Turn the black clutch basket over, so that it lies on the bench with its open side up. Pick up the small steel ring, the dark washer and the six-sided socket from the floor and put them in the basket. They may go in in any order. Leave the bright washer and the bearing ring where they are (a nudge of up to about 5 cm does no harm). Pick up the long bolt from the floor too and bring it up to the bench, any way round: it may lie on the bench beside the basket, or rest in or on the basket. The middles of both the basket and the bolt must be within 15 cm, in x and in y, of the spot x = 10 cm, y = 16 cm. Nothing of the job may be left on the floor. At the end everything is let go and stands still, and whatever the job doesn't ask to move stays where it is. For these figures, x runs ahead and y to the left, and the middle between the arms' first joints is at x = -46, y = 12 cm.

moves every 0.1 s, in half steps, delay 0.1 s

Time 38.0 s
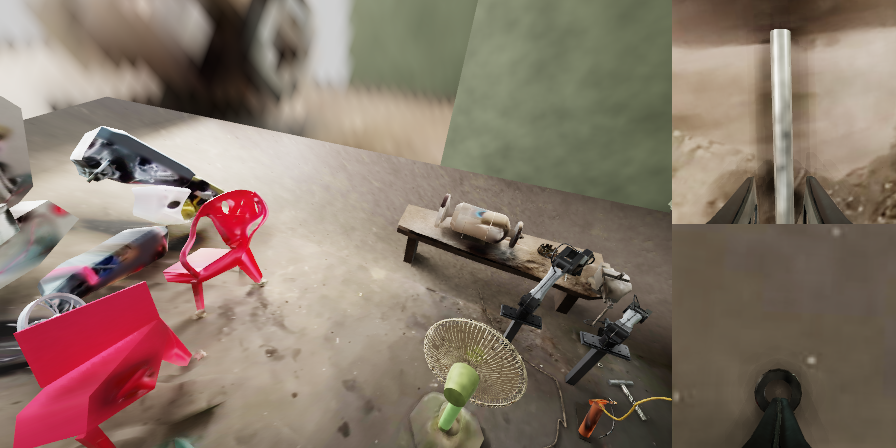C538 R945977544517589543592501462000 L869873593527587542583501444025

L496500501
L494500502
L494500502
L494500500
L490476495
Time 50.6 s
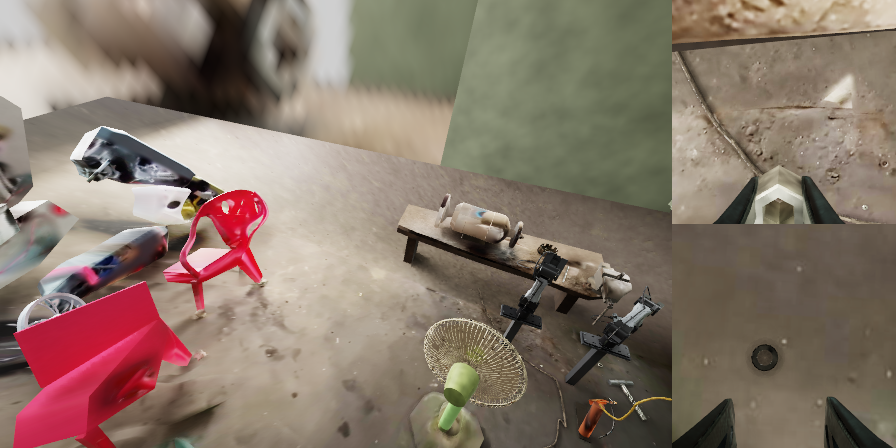C538 R946958540521587544593497463045 L813870574519592533584502446021

R463534481497500510500 L573348601525508482500
R463534481497500510500 L581376611522508484500
R463534481497498510500 L585402616517510487500
R469528484497498510500 L590430623513510489500
R474522488498498507500 L595444627511510490500
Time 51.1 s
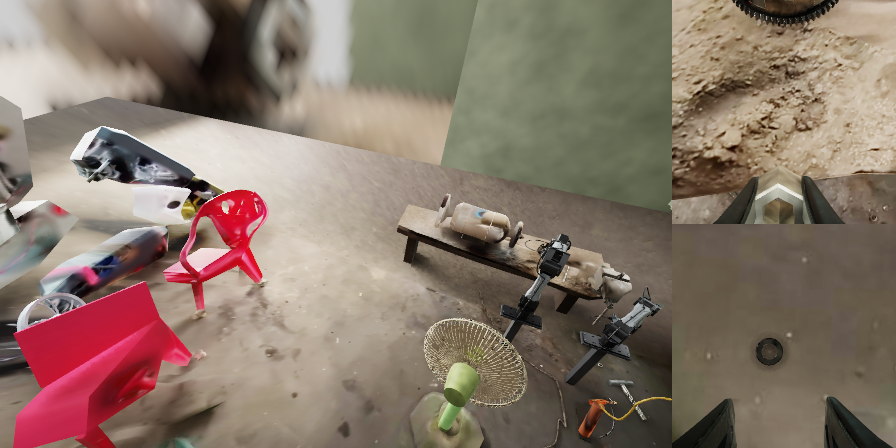C538 R945960539520588543593498462045 L829845597529585544582501443021

R474520488498498507500 L596464629510510492500
R476520487498498507500 L596476629510510492500
R477520489498498507500 L579482605510508492500
R477520489498498507500 L563484584508506493500
R477520489498498507500 L536478546507504495500
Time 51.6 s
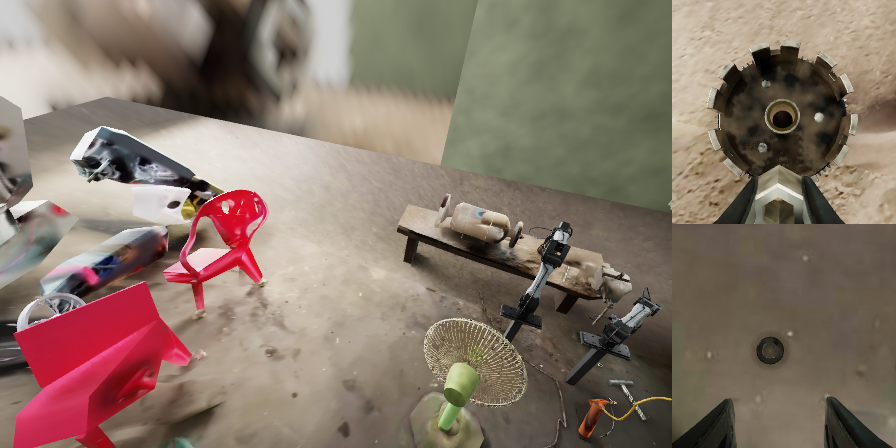C538 R945960539519588543593498462045 L847843623534582545579500439021

R476520487498498507500 L522474524507502495500
R474520488498498507500 L509474507507502495500
R477518489 L507476506507502495500
R479514490 L507478506505502496500
R479514490 L507480506505500496500
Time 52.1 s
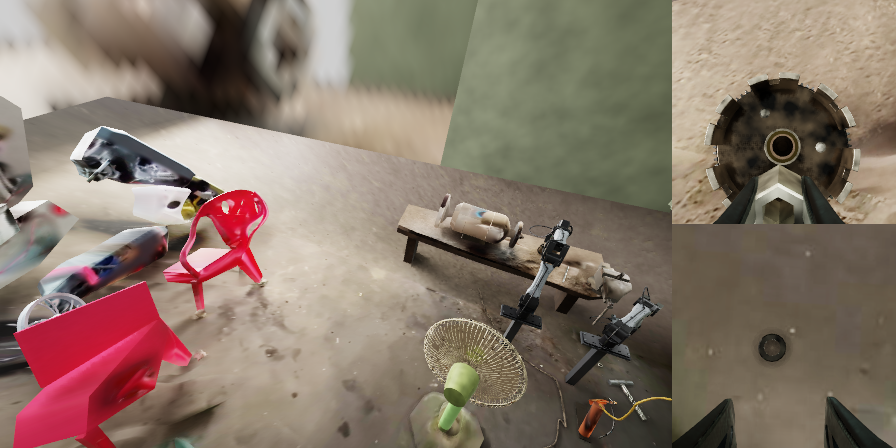C538 R944960539519588543593498462045 L850843626535582545579500438021

R479514490 L507478506505500496500
R479514490 L505478507505500496500
R479514490 L505478507505500496500
R482512492 L505478507505500496500
R485510493 L507480506505500496500
R488506496 L507478506505500496500
R490504495 L504482505505500496500
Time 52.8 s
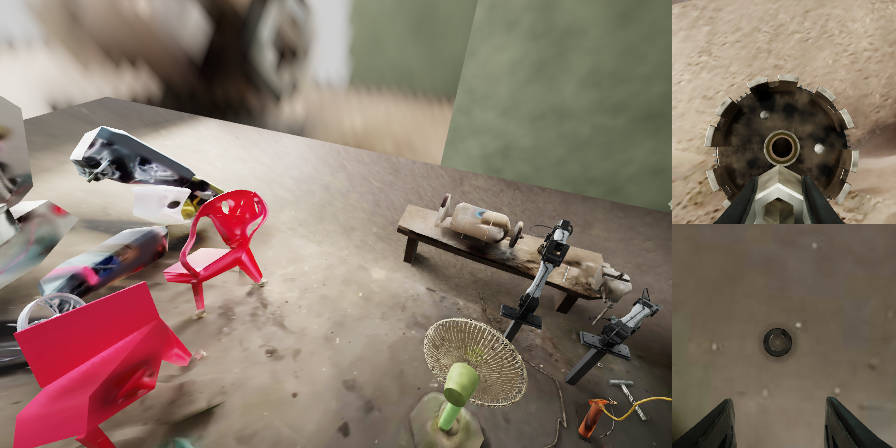C538 R943962538518589543593499463045 L850843626535582545579500438021

R492504495 L504484505
R492504495 L504486505
R490504497 L504486505
R490504497 L504486505
R492504495 L504486505
R492504495 L503486503
R492504495 L504486505
R490504497 L503486503
R490504497 L504486505
R492504496 L504486505
R498518505 L513506519
R502534516 L521526535
R512552532 L530554547
R519558546 L531574550
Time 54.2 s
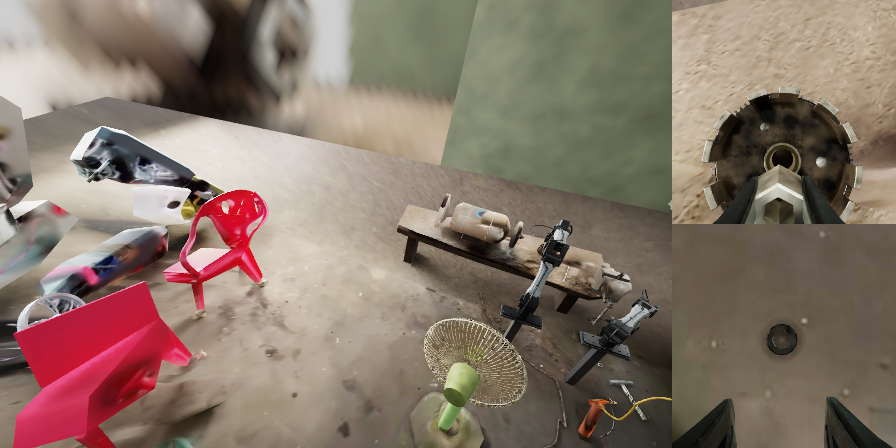C538 R942966539516589542593501463045 L852845629536581546579500438021

R523550545 L524564536
R521540535 L515544524
R518528521501504497500 L509510514505500496500
R517520511501506496500 L505498507
R514518508 L503500501502500499514
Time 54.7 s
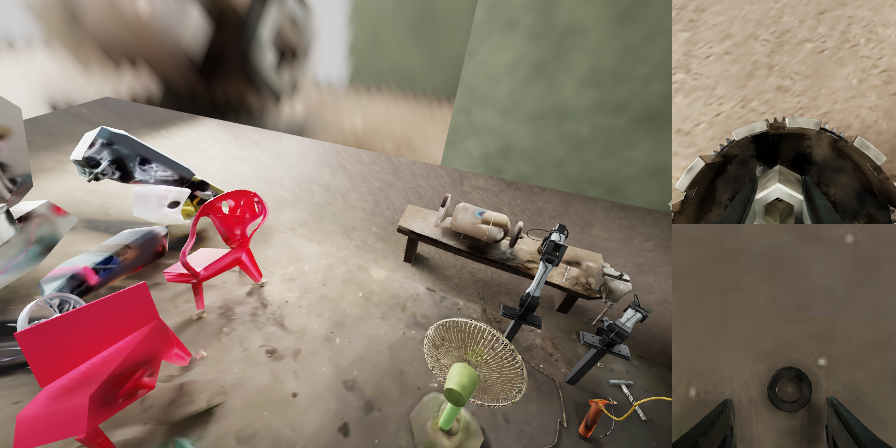C538 R944977545515589543593502464045 L855857635536581546579500438021

R511518507 L503500501502500499511
R511510507 L503500503502500499505
R505508502
R502508499 L497476497
R499508498 L492452490
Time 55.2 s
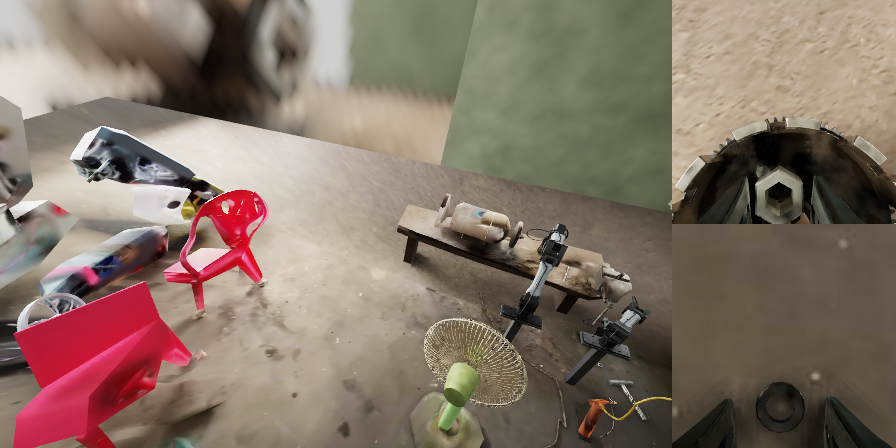C538 R946978546517588544593501464045 L855857635536581546579500438032

R499508498 L481402477
R499508498 L476348470509500495500
R499508498 L448318457516496490507
R499508496 L423310447520490486507
R499508496 L388354426516484490513
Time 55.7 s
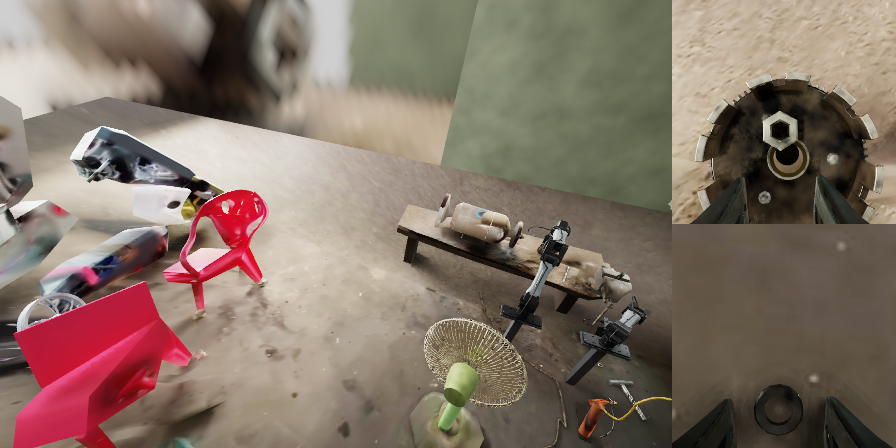C538 R946978546517588544593500464045 L849844628533584543579500439036

R497508497 L365412415507480495510
R497508497 L360454413502476499514
R499508496 L361464417504474499510
R497508497 L361456417506474498514
R499508496 L360450415508474497510
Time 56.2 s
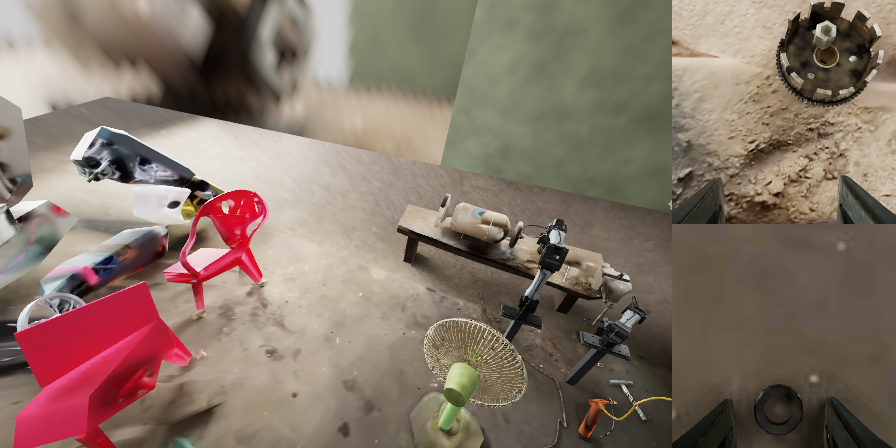C538 R946978546517588544593500464045 L823829610530582548585500447059

R499508496 L360452415508474497514
R497508497 L362462414504474499510
R497508497 L387474429502478499509
R497508497 L413482442502484499505
R499508496 L452496467503492501500
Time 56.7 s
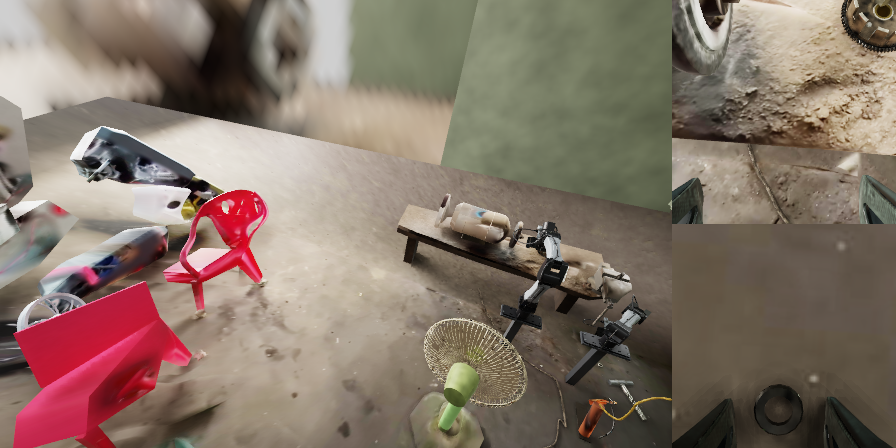C538 R946978546517588544593500464045 L795819594523580555593500462079

R497508497 L478504480
R499508496 L493508488
R499508496 L496508489
R497508497 L496508489
R497508497 L496508489
R497508497 L496506489
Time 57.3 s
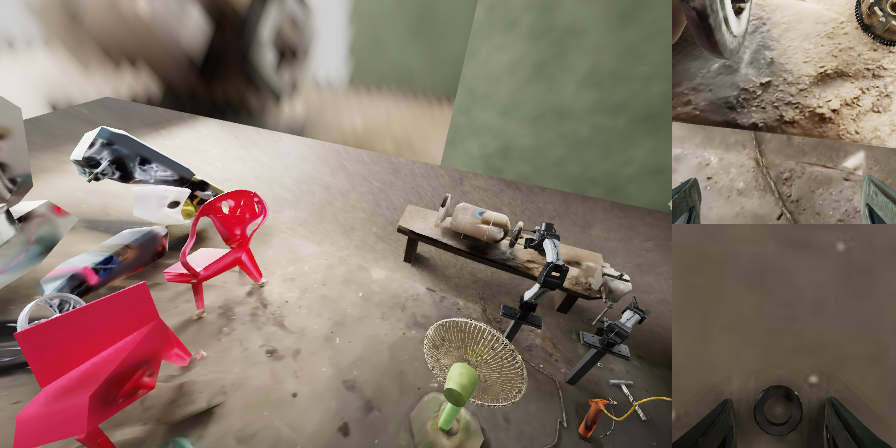C538 R946978546517588544593501463045 L791819592521580556593500464080

R497508497 L496506489
R497508497 L496504489
R497508497 L496504489
R497508497 L497504491
R496508495 L497504491
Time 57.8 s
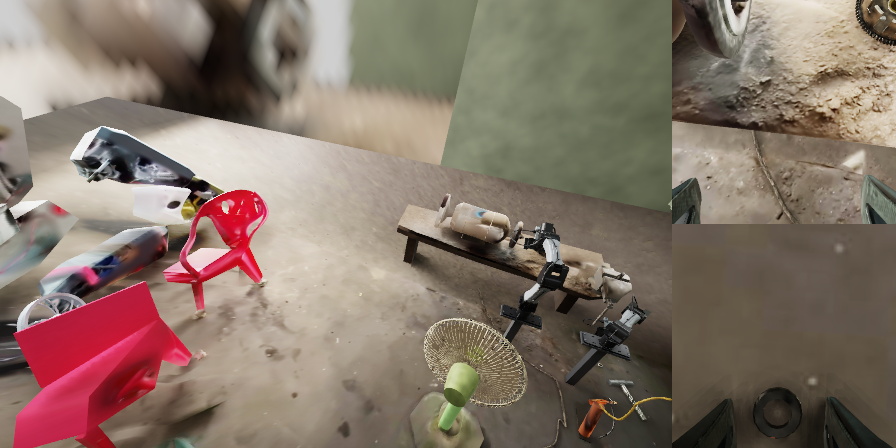C538 R946978546517588544593500463045 L791819592521580556593500464080

R493508494 L497504491
R493506494 L497504491
R493506494 L497504491
R493508494 L497502491
R493508494 L498500494
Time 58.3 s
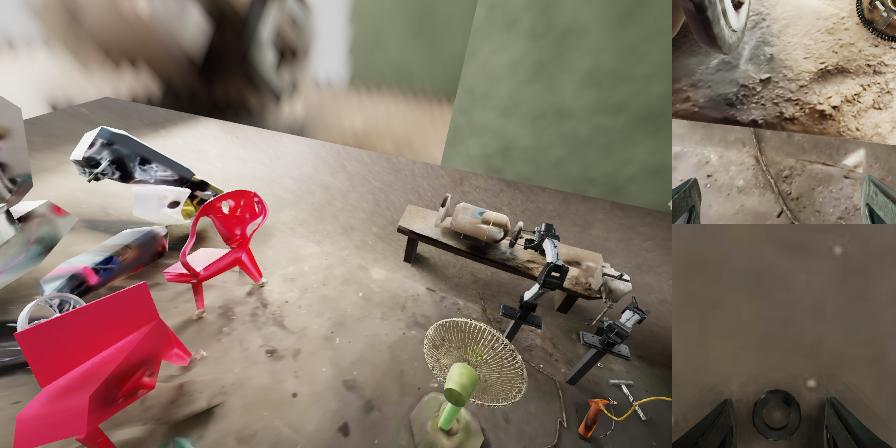C538 R946978546517588544593500463045 L791819592521580556593500464080

R493508494
R494506496
R494506496
R489510493
R486514490497498503500
R478520487496498506500
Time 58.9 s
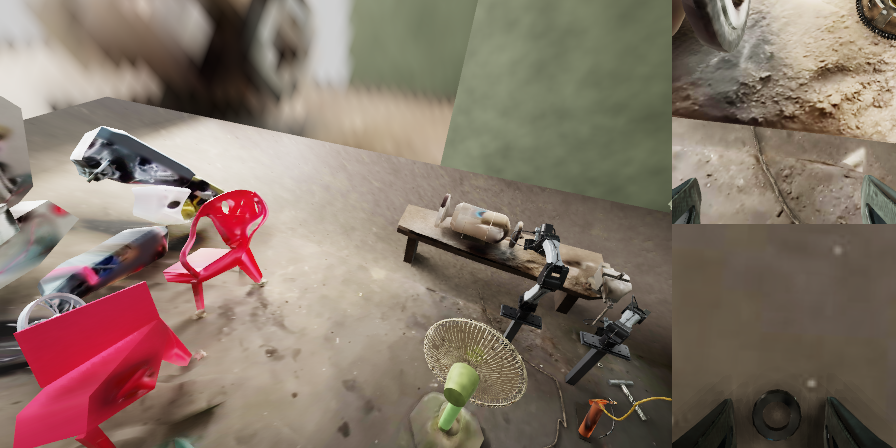C538 R946978547517588544593500463045 L791820591521580556593501464080

R472528482496498506500
R466532478494500507500
R458540473493500509500
R458540473493500509500
R458540473493500509500
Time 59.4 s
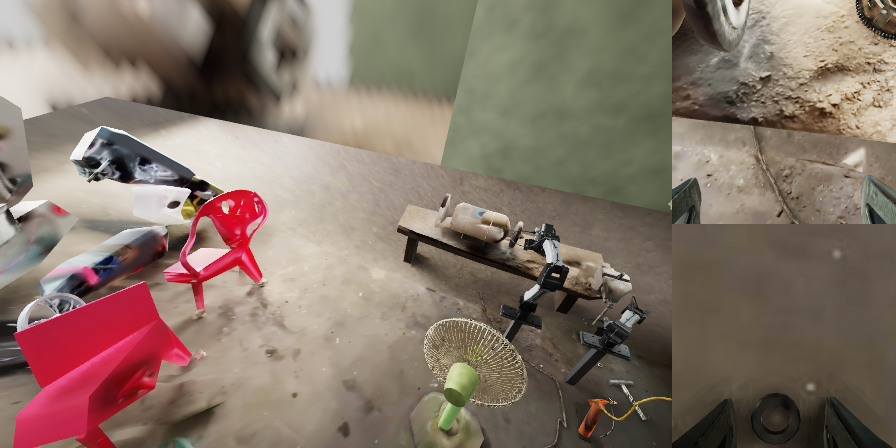C538 R947978547518588544593500463045 L791820591521580556593501464080

R474522482496500506500
R493504492496500501500
R491504493497500503495
R490506491497500503495
R491506493496500501494
R493506492498500501494
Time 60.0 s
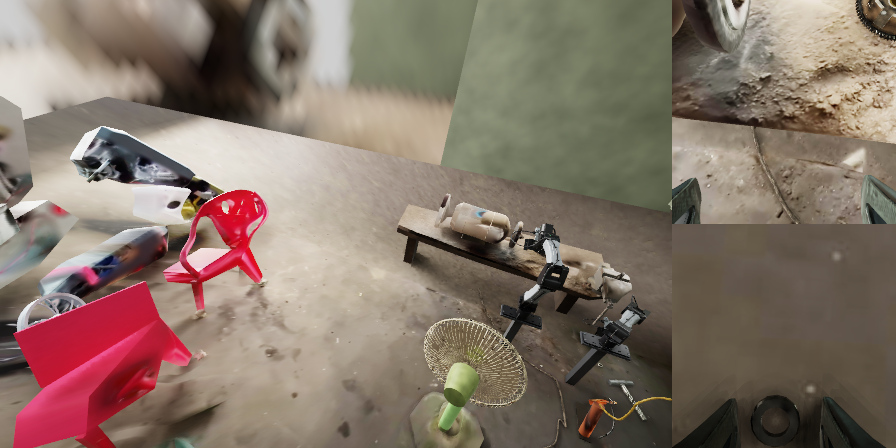C538 R947978547518588544593500463041 L791819591521580556593501464080

R491506493496500501494
R490506491497500503494
R492506490497500503494
R492506490496500501494
R495504491498500501494
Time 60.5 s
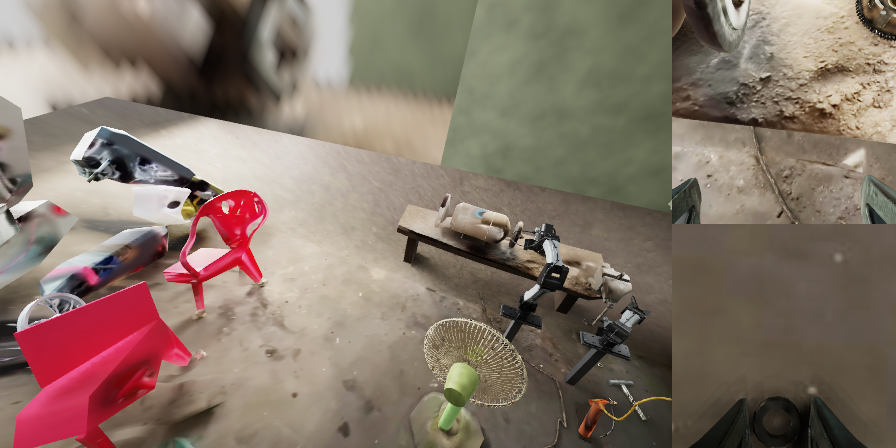C538 R946978547518588544593500463030 L791819591521580556593501464080

R492506490496500501494
R492506490496500501494
R492506490496500501494
R491506488496500501494
R491506488496500501495
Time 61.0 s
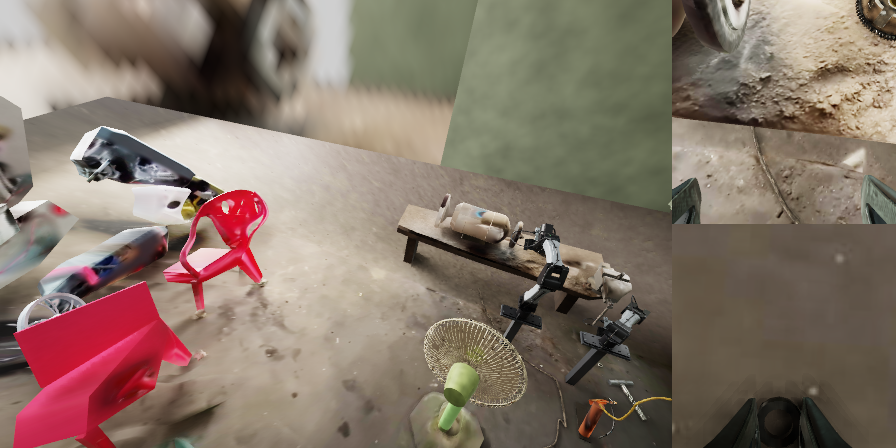C538 R946978547517588545593500463023 L791819591521580556593501464080

R489480483496500501495
R487454475496500501507
R484406457499498504500
R500356453506498500500
R525318451517494494500
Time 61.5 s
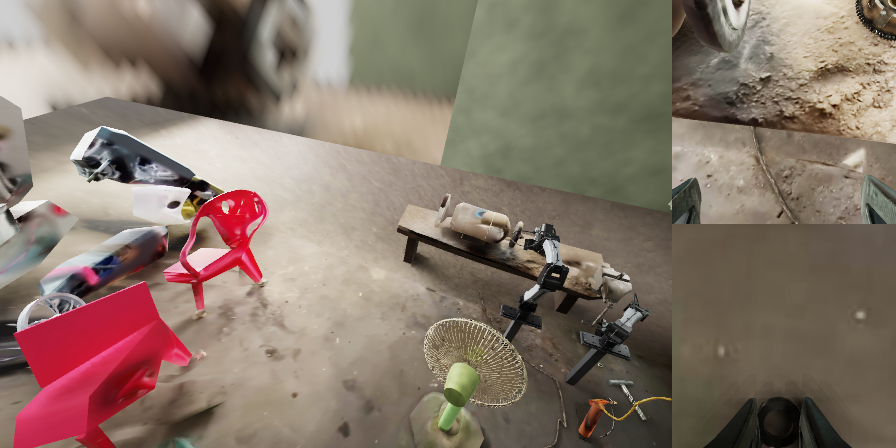C538 R935976539510592539593506463023 L791819591521580556593501464080

R545298447528492490500
R537304438531488491500
R514318427532486495500
R498324426530482495500
R495324427530482495500
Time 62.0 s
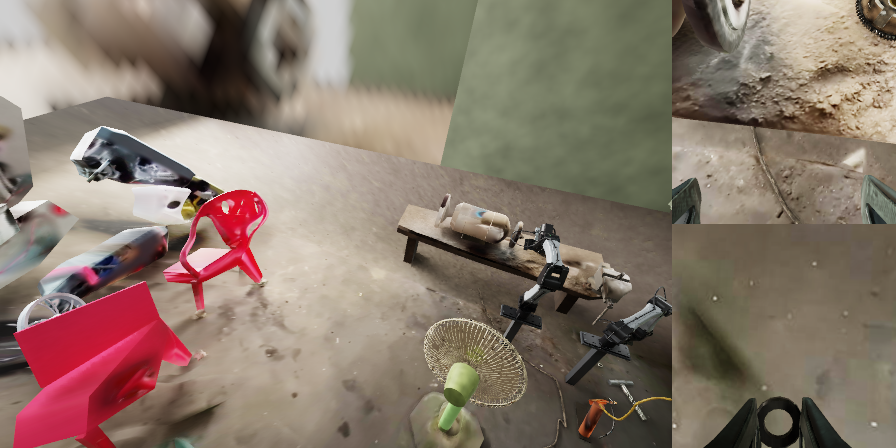C538 R934946521506588546592514462023 L791819591521580556593501464080

R496316437530480489500
R496312442530482483500
R489308453527482480500
R481310460521484477500
R473312474516484475500
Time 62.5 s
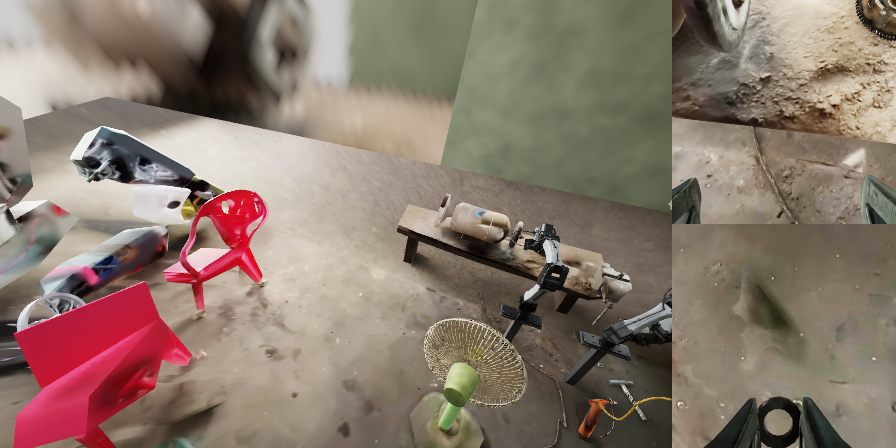C538 R925915505497583556592524469023 L791819591521580556593501464080

R468314482514486474500
R461318493509490473500
R456320501507492472500
R451326512502494471500
R445332518499496473500
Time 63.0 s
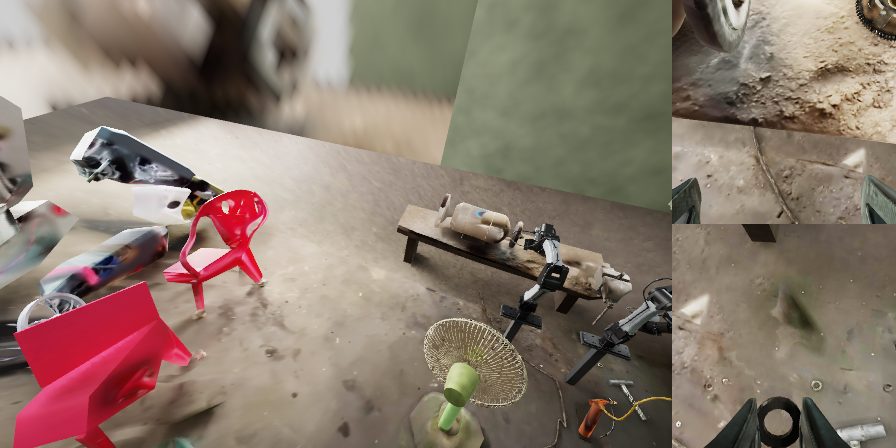C538 R914879501499582557595519475023 L791819591521580556593501464080

R440338522496498476500
R440340522494500477500
R446338528496500476500
R446336533497502475500
R432354553501500480500
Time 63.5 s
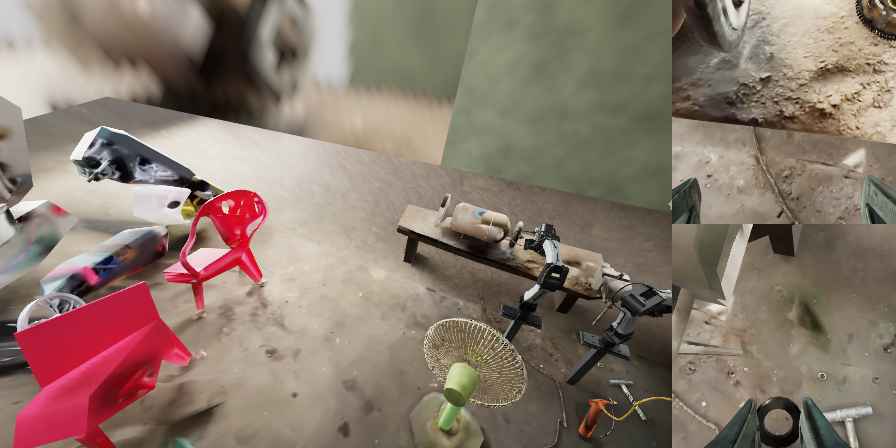C538 R898848506503585553597509480023 L791819591521580556593501464080

R423368569505500483500
R410396591510498492500
R405416601515500499500
R407442613519502506500
R414454619522504507500
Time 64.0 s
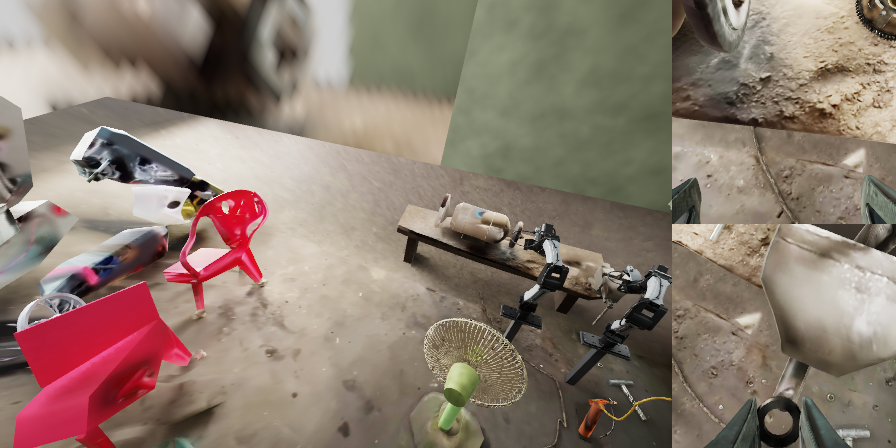C538 R878828525500584554600503495023 L791819591521580556593501464080

R423468628519506510500
R432478634516506509500
R448486643515508507500
R459490645516508503500
R474496650515510499500
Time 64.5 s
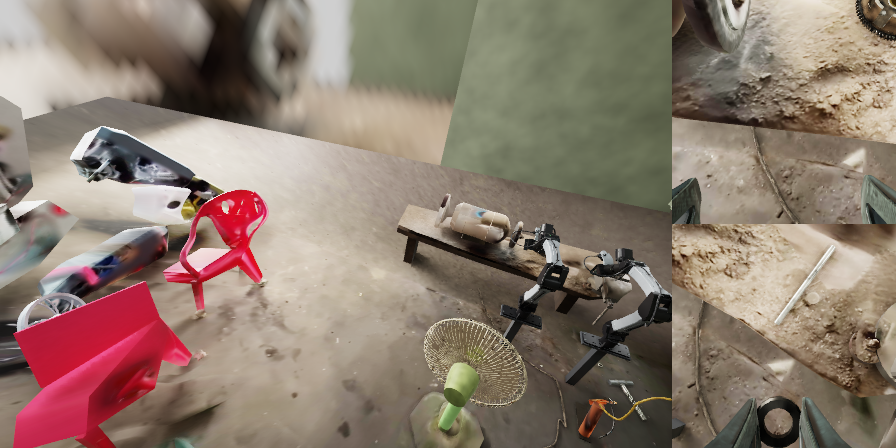C538 R861828556493579561600507502023 L791819591521580556593501464080

R483498651514510497500
R491498655513510495500
R493498656514508493500
R494496658516506492500
R495494660516506492500
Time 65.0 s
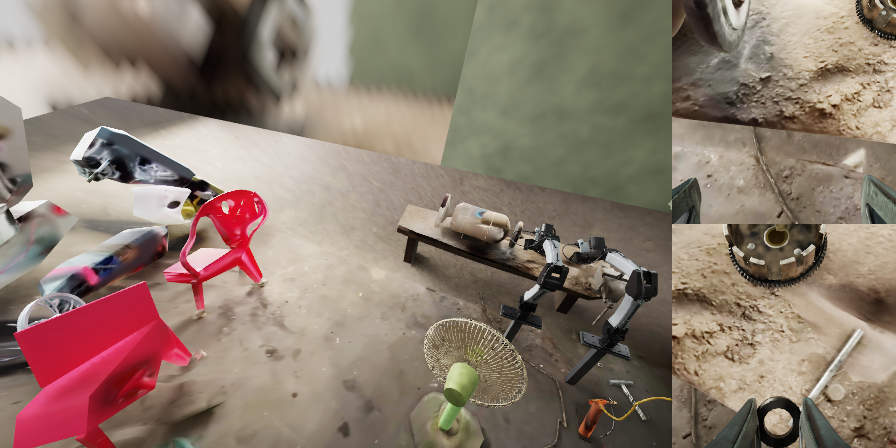C538 R855836590495578562600506500023 L791819591521580556593501464080

R495492660516504492500
R495492660516504492500
R495486632514504493500
R497480603513504495500
R502466557512502498500
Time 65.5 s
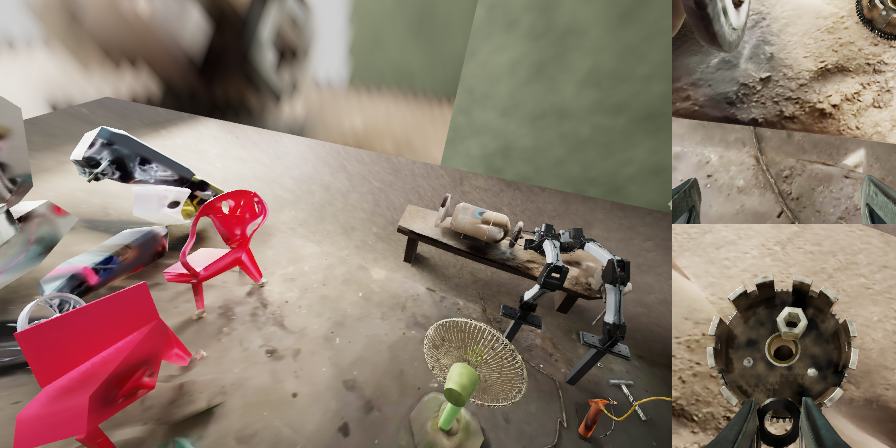C538 R853845622500577564600501499023 L791819591521580556593501464080

R506454528512502498500
R506452511512502498500
R505452509512502498500
R505460507510500498500
R503458508511500500500
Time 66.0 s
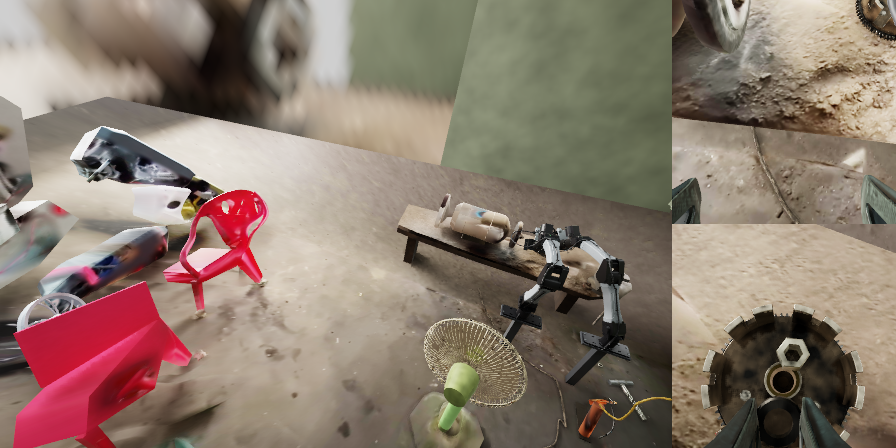C538 R853845626501576565600500498023 L791819591521580556593501464080

R502458506511500500500
R502460506511500500500
R502460506511500500500
R502460506511500500500
R502460506511500500500
R502460506511500500500
R501462504508500499500
R503466501506500500500
R503466501506500500500
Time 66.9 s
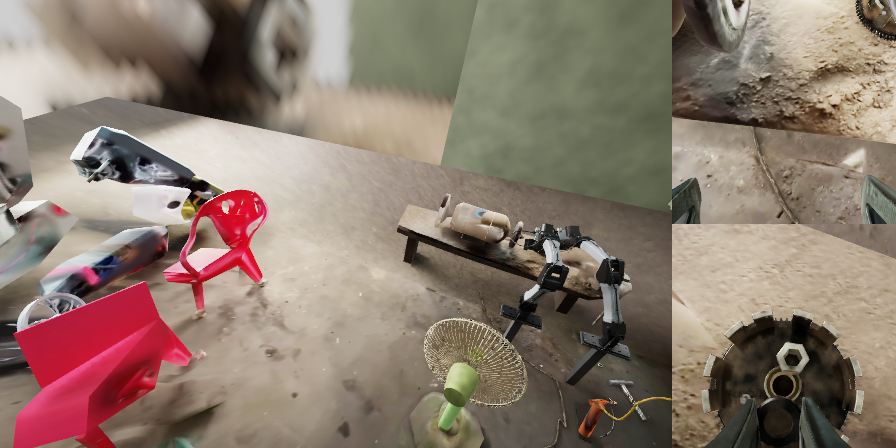C538 R853844627501575566600500498023 L791819591521580556593501464080

R503466501506500500500
R503466501506500500500
R503468501506500500500
R503468501506500500500
R503468501506500500500
R503468501506500500500
R503468501506500500500
R502468499506500500500
R502470499
R502472499
R502472499
R502472499
R502472499
R502472499
R502474499
R502478499
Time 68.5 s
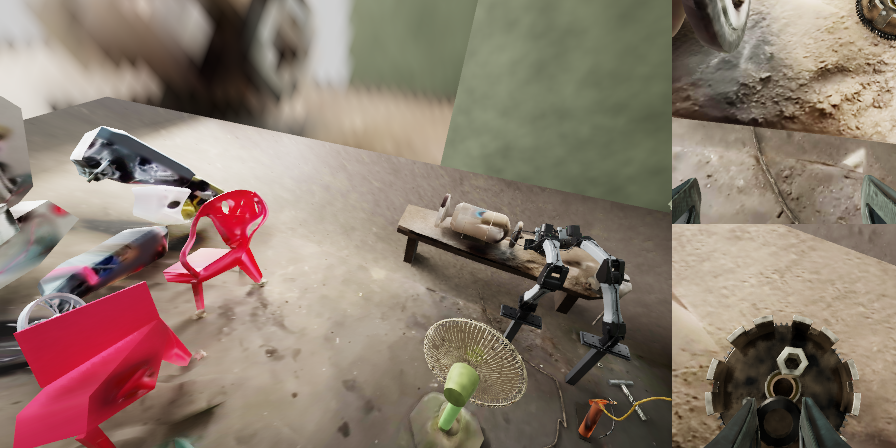C538 R853843627501574567600500498023 L791819591521580556593501464080

R500488500
hold
hold
hold
R504528501
R507554502
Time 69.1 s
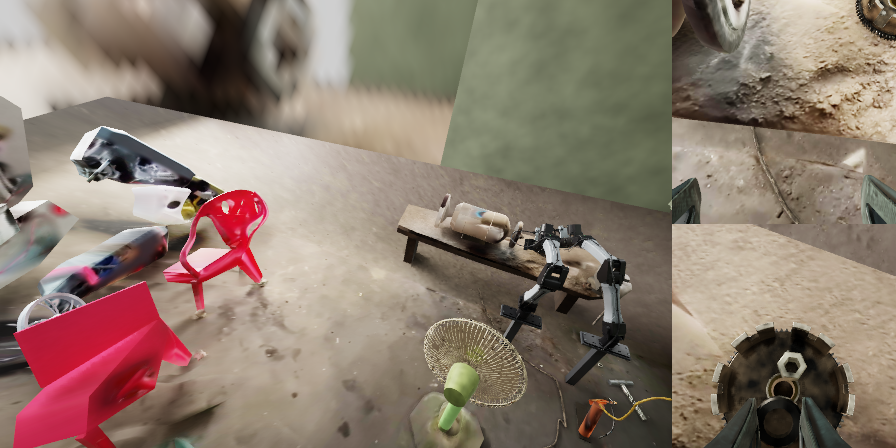C538 R853840628501572569600500498023 L791819591521580556593501464080

R508594497
R508626493489498500500
R507620491487498500500
R507608491487500500500
R507590491487500500500
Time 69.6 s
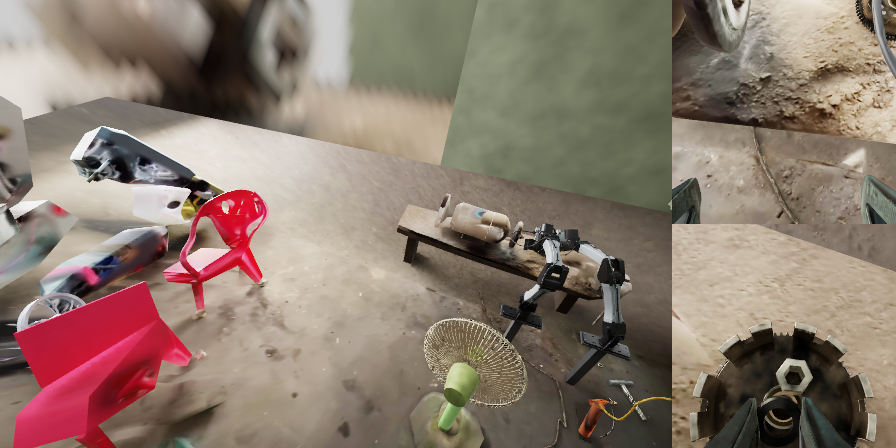C538 R853849630501569573600500498023 L791819591521580556593501464080

R509584488485500499500
R509578488483500500514
R509576488483500500509
R507576489485500499500
R507576489485500499500
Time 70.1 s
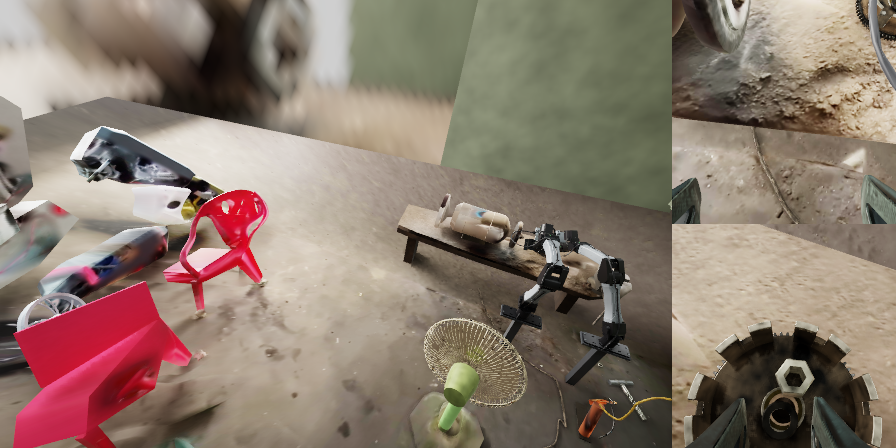C538 R853850630501568573600500498033 L791819591521580556593501464080

R507576489483500500500
R507576489483500500500
R507576489485498499500
R507574489485498501500
R507576489485500499500
R508552480485500499500
R508528469485500499500
R507478449485500501500
R506424436489500500500
R504394407496502501500
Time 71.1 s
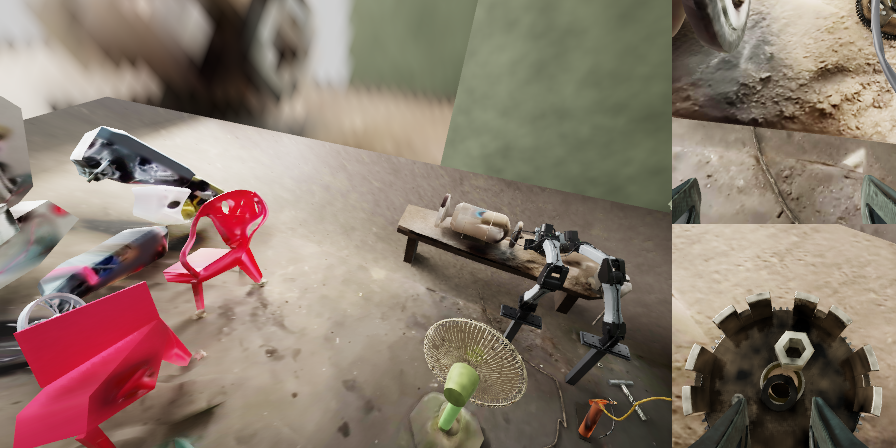C538 R853850625501574568600500498032 L791819591521580556593501464080

R502396384499506504500
R500442355492510507500
R497490341484512510500
R493518336480514509505
R493524334478516510505
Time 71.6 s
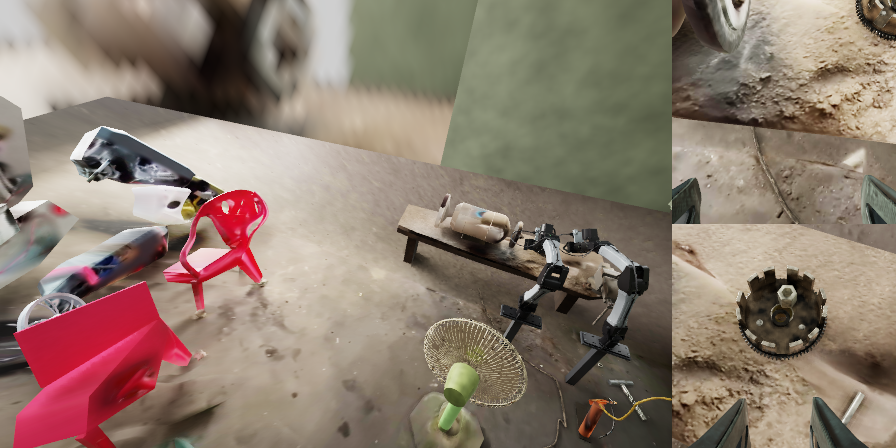C538 R853827598501572569600503495033 L791819591521580556593501464080

R500514336480518509505
R500510338484518510500
R512514340483522511500
R523522341480524509500
R542530348478530510500
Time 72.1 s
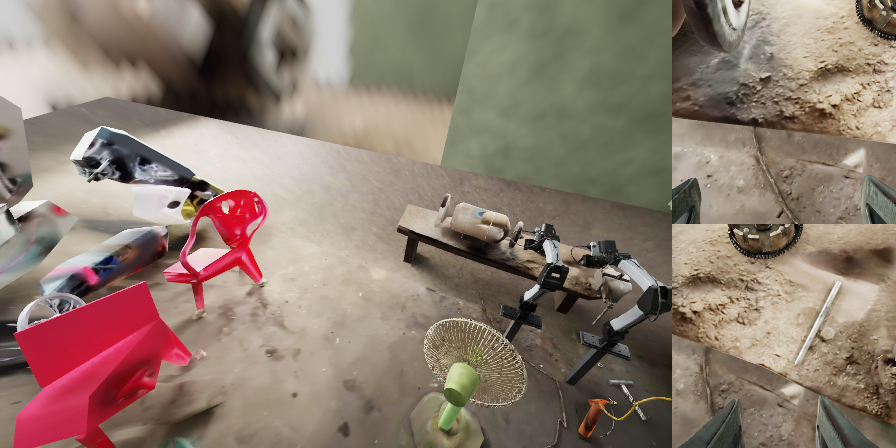C538 R853822563503578563598509484038 L791819591521580556593501464080

R561536352477534508500
R581544362477538508500
R588548368476538509500
R593558376474536511500
R594564385473532512500
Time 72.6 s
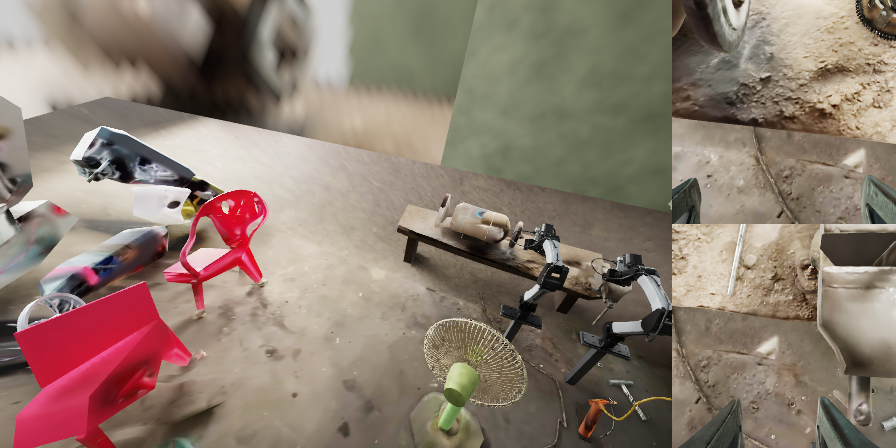C538 R869823531516583553589510456038 L791819591521580556593501464080

R593584394471528515500
R590598401473524519500
R582622415473522520500
R576636428476520522500
R568656447477520525500
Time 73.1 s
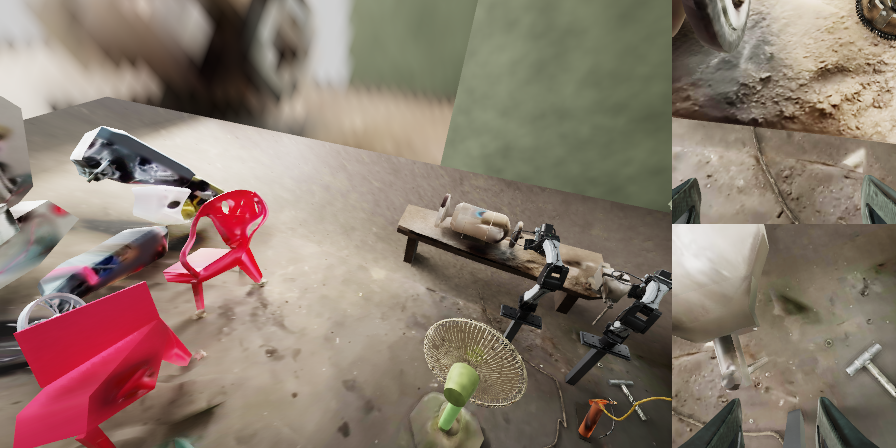C538 R892835509527590535570507429038 L791819591521580556593501464080

R559668453478522527500
R546678462479522529500
R538682463479524529500
R527686463479526529500
R515690460481528528500
